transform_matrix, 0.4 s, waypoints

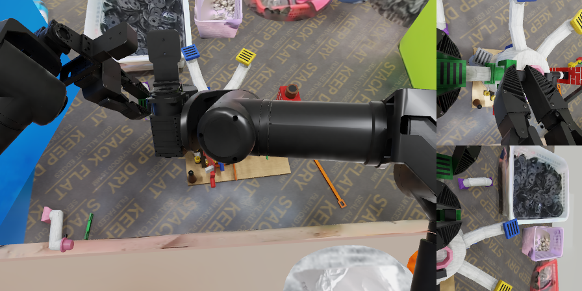R 538 84 299, 70 7 -71, 10 -100 0, 15. L 533 164 255, 6 -50 -86, -99 -13 1, 36. Camera 146 3 873, 42 0 -91, 0 -100 0
right matrix: 0.704 0.098 0.704 0.538 0.069 -0.995 0.070 0.084 0.707 -0.001 -0.707 0.299; gripper: 0.015
left matrix: 0.119 -0.991 0.061 0.533 -0.853 -0.134 -0.504 0.164 0.507 0.008 -0.862 0.255; gripper: 0.036

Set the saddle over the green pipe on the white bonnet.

right matrix: 0.703 0.101 0.704 0.539 0.067 -0.995 0.075 0.089 0.708 -0.006 -0.706 0.293; gripper: 0.000
left matrix: 0.120 -0.991 0.060 0.533 -0.854 -0.134 -0.503 0.164 0.507 0.009 -0.862 0.254; gripper: 0.000
